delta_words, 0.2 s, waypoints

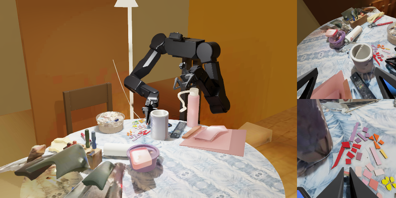R -4 769 1683, -20 58 -79, -97 0 25, 9. L 187 527 1645, -62 39 -68, -61 31 73, 99. Camera 811, 0 34 94, 100 0 0

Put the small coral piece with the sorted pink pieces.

R left 4 down 7 near 5 tipnear 1 tipleft 1 close 7
